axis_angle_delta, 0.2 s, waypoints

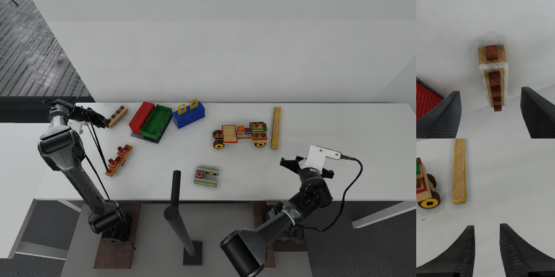R 179 -373 197, 74 -22 -63, -29 -96 0, 23. L 457 450 81, 47 -26 -84, 54 84 4, 53. Camera -175 -37 889, 54 0 -84, 0 -100 0

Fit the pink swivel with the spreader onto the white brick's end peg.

right position: 0.0 0.0 0.0; rotation: 0.34 0.44 0.83 0.1; gripper: 2.2
left position: 0.2 0.9 -0.1; rotation: -0.29 0.17 0.94 3.7; gripper: 5.3
